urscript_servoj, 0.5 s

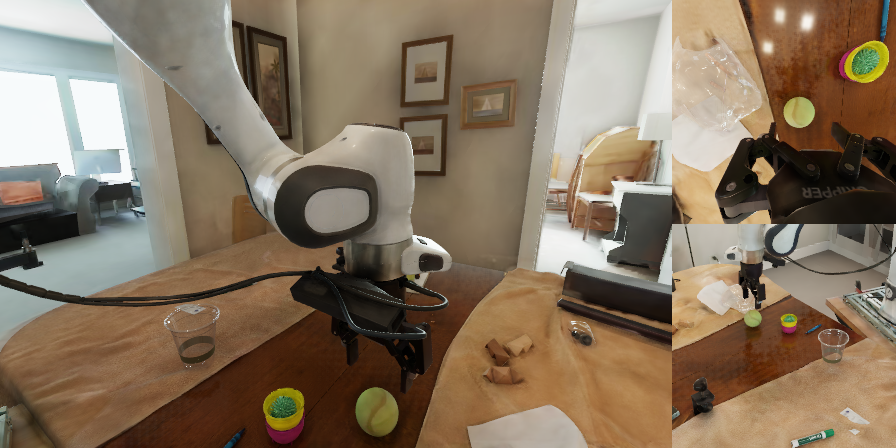R joints -30 16 9 -131 -5 149 -26, 508 -189 96, 3 -1 -100, -17 99 -1, 87. Camera 204 -449 435, 63 73 -27, 75 -66 -1
servoj([-0.5265, 0.2827, 0.1643, -2.2812, -0.0857, 2.5924, -0.4551])
rq_move(7)

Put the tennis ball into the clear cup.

servoj([-0.5252, 0.3003, 0.1649, -2.2571, -0.0848, 2.5605, -0.4550])
rq_move(9)
